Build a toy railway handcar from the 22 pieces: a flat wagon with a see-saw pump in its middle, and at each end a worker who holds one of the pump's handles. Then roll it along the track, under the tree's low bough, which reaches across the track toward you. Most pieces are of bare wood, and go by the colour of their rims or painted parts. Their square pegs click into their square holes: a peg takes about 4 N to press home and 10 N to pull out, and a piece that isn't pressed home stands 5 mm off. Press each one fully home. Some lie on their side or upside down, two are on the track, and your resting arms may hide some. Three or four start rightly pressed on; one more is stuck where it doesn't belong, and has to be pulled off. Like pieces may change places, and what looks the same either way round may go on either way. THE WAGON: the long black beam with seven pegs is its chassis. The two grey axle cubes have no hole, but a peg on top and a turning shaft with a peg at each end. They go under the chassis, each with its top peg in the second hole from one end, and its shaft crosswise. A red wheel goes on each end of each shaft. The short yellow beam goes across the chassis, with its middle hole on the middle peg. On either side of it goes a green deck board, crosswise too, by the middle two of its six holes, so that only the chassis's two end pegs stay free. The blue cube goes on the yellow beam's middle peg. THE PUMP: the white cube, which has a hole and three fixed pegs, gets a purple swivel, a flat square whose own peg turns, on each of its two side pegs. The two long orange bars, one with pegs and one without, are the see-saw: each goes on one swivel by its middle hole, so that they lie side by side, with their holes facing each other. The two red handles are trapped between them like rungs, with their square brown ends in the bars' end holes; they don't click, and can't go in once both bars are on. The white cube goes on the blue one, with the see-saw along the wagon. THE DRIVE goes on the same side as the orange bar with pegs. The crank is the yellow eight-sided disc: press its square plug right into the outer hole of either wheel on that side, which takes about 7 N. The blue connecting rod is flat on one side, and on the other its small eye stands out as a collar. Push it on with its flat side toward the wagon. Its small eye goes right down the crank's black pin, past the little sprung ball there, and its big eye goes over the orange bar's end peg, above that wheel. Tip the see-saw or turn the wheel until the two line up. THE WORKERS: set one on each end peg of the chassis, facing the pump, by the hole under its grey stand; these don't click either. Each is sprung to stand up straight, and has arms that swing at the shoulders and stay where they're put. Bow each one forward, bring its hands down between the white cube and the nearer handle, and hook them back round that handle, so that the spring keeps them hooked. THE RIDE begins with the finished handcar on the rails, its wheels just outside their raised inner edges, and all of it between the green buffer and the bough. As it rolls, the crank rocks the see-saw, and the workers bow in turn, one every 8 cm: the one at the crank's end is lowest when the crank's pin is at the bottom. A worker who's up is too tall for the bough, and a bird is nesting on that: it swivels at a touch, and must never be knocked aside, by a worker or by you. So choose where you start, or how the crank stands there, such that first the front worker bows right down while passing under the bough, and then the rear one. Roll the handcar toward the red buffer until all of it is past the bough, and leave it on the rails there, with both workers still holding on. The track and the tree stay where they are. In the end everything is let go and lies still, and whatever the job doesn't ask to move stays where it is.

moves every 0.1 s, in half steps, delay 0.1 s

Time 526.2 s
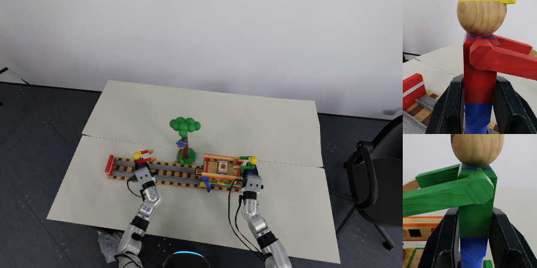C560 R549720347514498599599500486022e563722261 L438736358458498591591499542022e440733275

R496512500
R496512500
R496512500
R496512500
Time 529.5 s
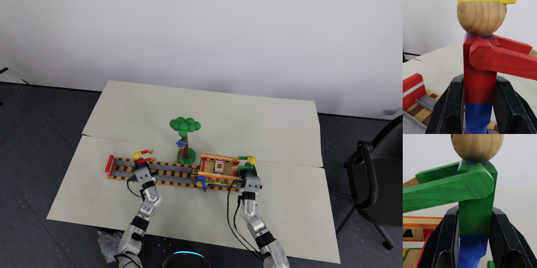C560 R548721347513497599599501487022e563724261 L438736358458498591591499542022e440733275

R500508498
R500492500
R504482500506500499500
R504482500506500499500
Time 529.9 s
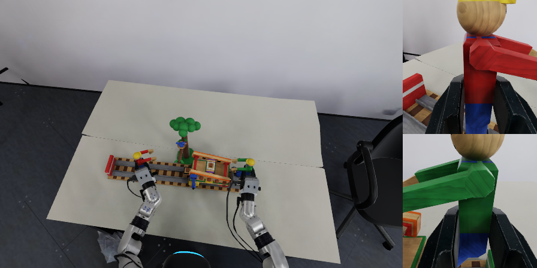C560 R548726346513501599599500487022e562725260 L438736358458498591591499542022e440733275

R502482500506500501500
R504482500506500501500
R504482500506500501500
R504482500506500499500
R504482502506500499500
R504482502506502499500
R504482500506502499500
R504482500506502501500
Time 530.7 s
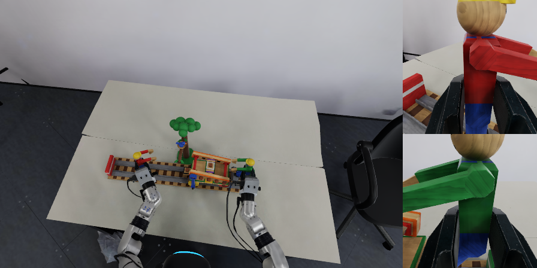C560 R548726346512501599599500488022e562725260 L438736358458498591591499542022e440733275

R504482500506500501500
R502476500506500501500 L500500500500500500521
R502470500 L500498500500500500521
R504466500 L500498500500500500518
R504460502
R506456501506502501500
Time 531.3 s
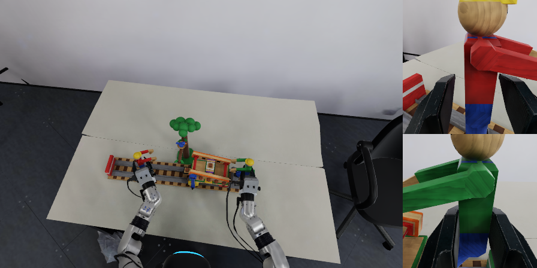C560 R547725346511501599599499489022e562724260 L438736358458498591591499542041e440733275

R506454501506502501500
R508456501506502501500 L507500485
R506458501506502501500 L512500475
R506456501508502503500 L515500468
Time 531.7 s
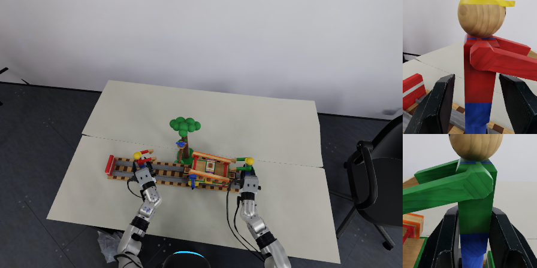C560 R547723346511504599599498489022e563722261 L439736357458498591591499542042e439734274

R504458502510502503500 L512500479
R506460501510502503500 L508500483
R506460501510502503500 L506504483
R506458501510502503500 L506504481
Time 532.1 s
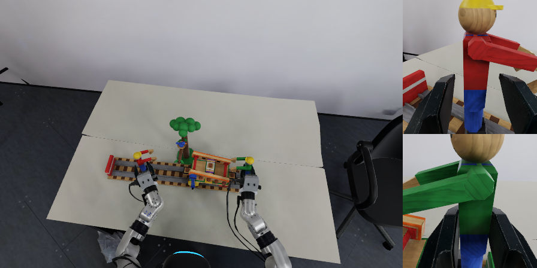C560 R547722346511505599599498489022e564722261 L441736354458498591591499542042e438735272

R506458501510502503500 L506504481
R506460501510502501500 L506502483
R506460501510502501500 L506502483
R506462501510502501500 L505502485
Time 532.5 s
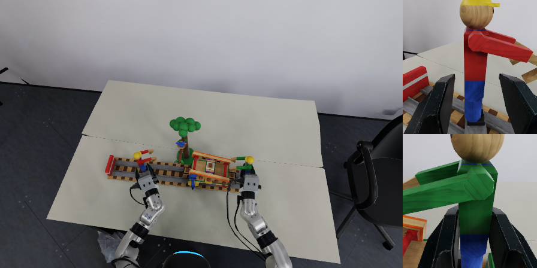C560 R547721346510505599599498490022e564721261 L442736351459498591591498541042e437736270

R506462501510502503500 L501502492
R508462501512502503500 L498502496
R508464501512504503500 L496504496
R508464501512504503500 L498504496
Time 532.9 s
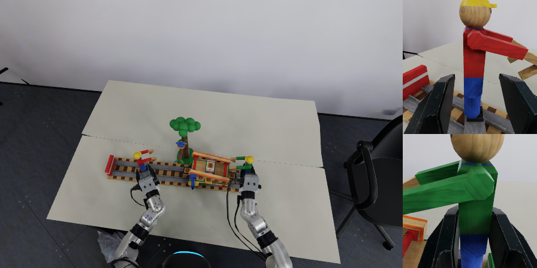C560 R546721346510505599599498490022e564721261 L443736350459498591591499541042e437736269

R508464501510502503500 L498504498
R506464501510502503500
R506464501510502503500 L498502498
R506464501512502503500 L498502498
R504464502512502503500 L498502498
R504466502512502503500 L498502498
R506466501510502503500 L498502498
R506466501510502503500 L498502498
R506466501510502503500 L498502498
R506466501510502503500
R500460502512502503505 L489502515500494502500
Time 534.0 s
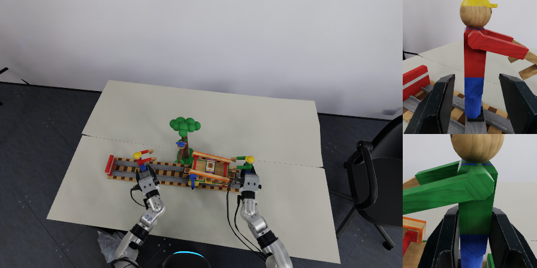C560 R547720347511504599599498489022e564721262 L443736350458498591591499542042e437736270

R492460503510502503500 L479502532500490502500
R486466501508500503500 L474502541500490502500
R482474502 L473504537
R478484502 L480504526
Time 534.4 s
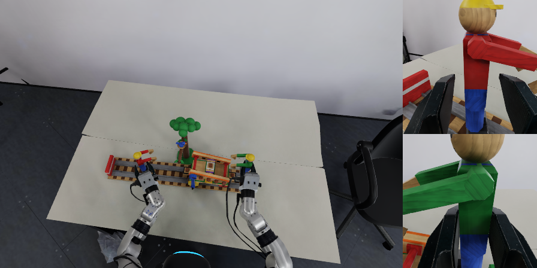C560 R546715347512500599599499488022e564720263 L440736355455497589589500545042e439735273

R474488505506500501500 L486502521
R474494503 L493502513
R476496502 L497500506
R484492502506502499500
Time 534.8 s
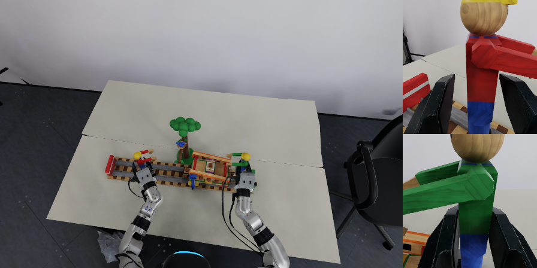C560 R542715347511500599599501489022e562721265 L438736358454497589589501546042e440734275

R480492502506500499500 L500498502500502498495
R480494502 L500498502500500498495
R482492502506500499500 L502498502500500498490
R486492501 L500500502500500498490
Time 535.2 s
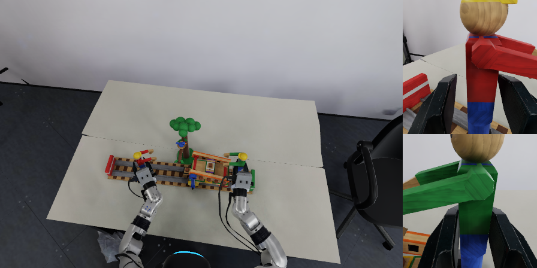C560 R539715348512499599599501488022e560722266 L438736358454497589589501546036e440734275

R492492501 L502498502500500498490
R498492502 L500498502500500498490
R498492500 L500498502500500498490
R498492500 L502498502502500498490
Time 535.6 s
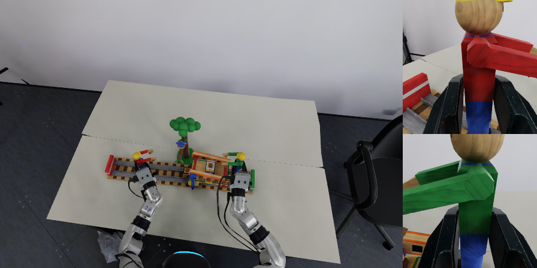C560 R538715348512498599599501488022e560722266 L438737358454497589589501546022e440734275

R496492500 L500498502502500498490
R496492500 L500498502502500498495
R496492500 L500498502500500498495
R496492500 L500498502500500498495
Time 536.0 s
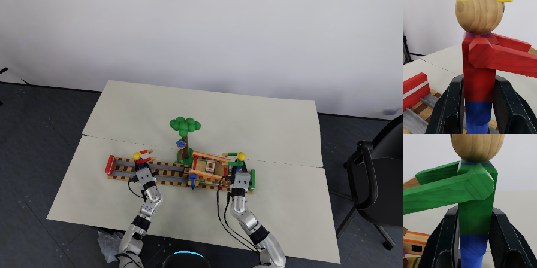C560 R538715348512498599599501488022e560722267 L438737358455497589589501545022e441734275

R496492500 L500498502500500498505
R498492500
R500496500
hold
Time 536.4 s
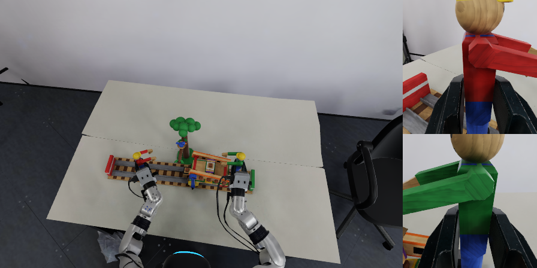C560 R537714348512497599599501488022e560722267 L438737358455498589589501545022e441734275

hold
hold
hold
R498504500498500498500
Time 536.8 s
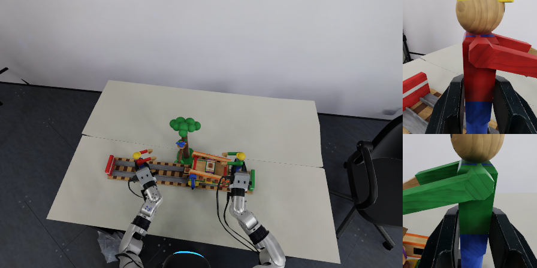C560 R537714348512496599599501488022e560722267 L438737358454498589589500546022e441733275

R496508498496500498500
R496512498494500499500
R494514499492500499500
R494518499494498499500
R496520500
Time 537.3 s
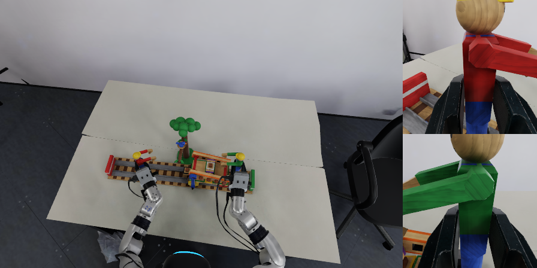C560 R537716348512499599599499488022e559722267 L438737358454498589589500546022e441733275

R496520500
R500514500
R500508500
hold
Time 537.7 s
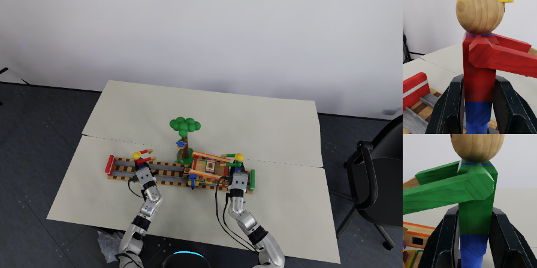C560 R537718348512500599599499488022e559723267 L438737358454498589589500546022e441733275

hold
hold
hold
hold
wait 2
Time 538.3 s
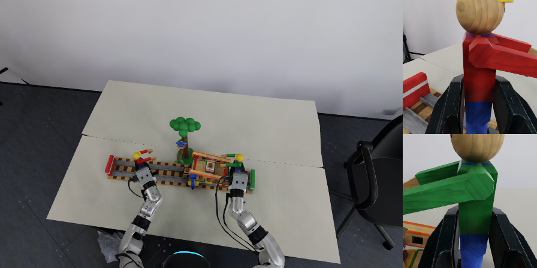C560 R537718348511500599599499489022e559723266 L438737358454498589589500546022e441733275

hold
R498504498
R498506498
R498508498
R496508498
R498506500
hold
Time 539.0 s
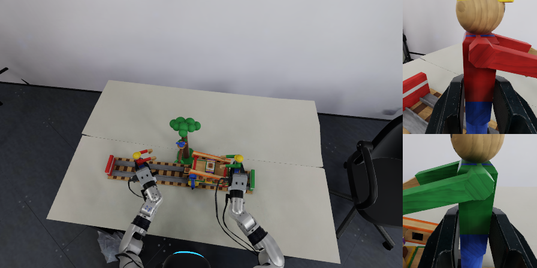C560 R536720348511500599599499489022e559724266 L438737358454498589589500546022e441733275

hold
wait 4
R498502500
R496502500
R496504500
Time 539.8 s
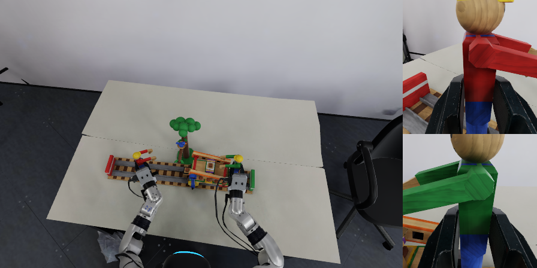C560 R536720348511500599599499489022e559724266 L438737358454498589589500546022e441733275

R498504500
R498504500
R500506500
R500508500
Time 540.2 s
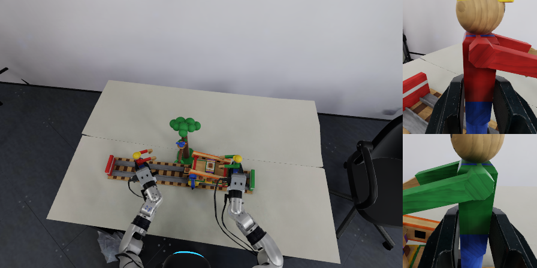C560 R535720348511500599599499489022e558725266 L438737358454498589589500546022e441733275

R500508500
R502508500
R502508498
R502508498
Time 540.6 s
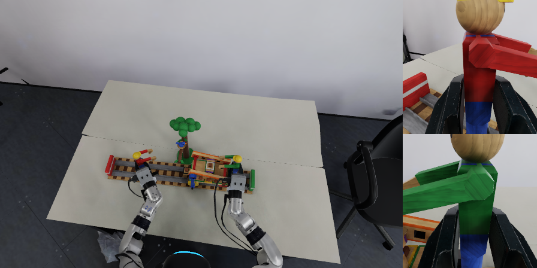C560 R535720348511499599599500489022e558725266 L438737358454498589589500546022e441733275

R502508500
R502508500
R502508500
R502508500
R500508500
R502508500
R502508500
R502506500
R502506500
R502506500
R502508498
R502508498
R502506496
R502506496
R502506496
R504504496
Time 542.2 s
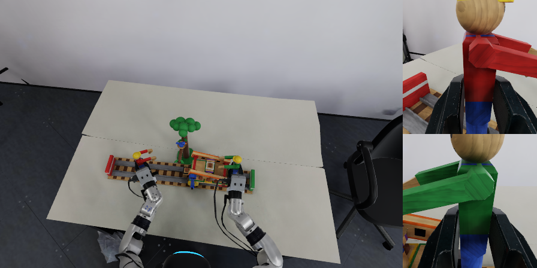C560 R535721347511499599599500489022e558725266 L438736358454498589589500546022e441733275

R502502496
hold
hold
hold
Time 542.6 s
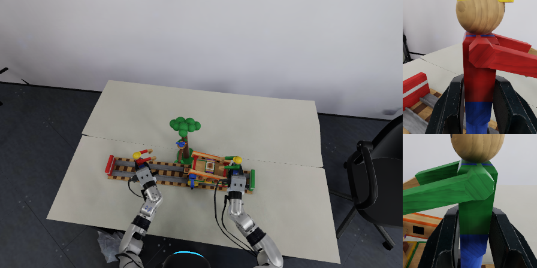C560 R536722347511500599599499489022e558725266 L438736358454498589589500546022e441733275

R500500498
R500504500
R500506500
R502508500
R500510500
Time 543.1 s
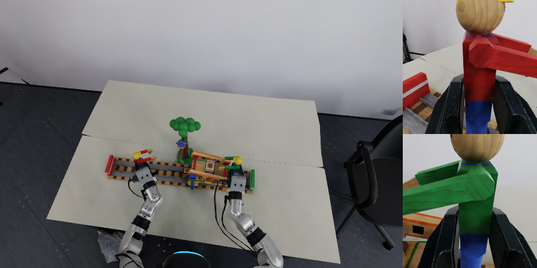C560 R536722347512500599599499488022e558725265 L438736358454498589589500546022e441733275

R498512502
R498508502
R498504500
hold
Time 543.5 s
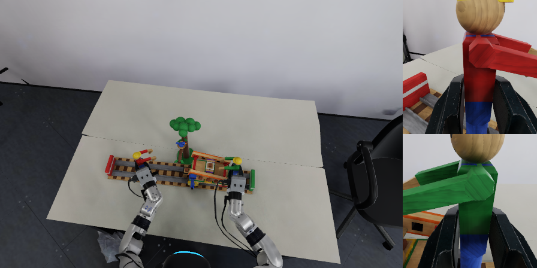C560 R536723347511500599599499489022e558726265 L438736358454498589589500546022e441733275

hold
R500500500500500500519
R498500500500500500519
R498500500500500500513
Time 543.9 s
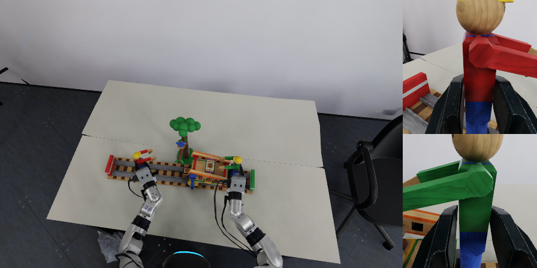C560 R536723347511500599599499489038e558726265 L438736358454498589589500546022e441733275

hold
hold
hold
R497500486
R495500470
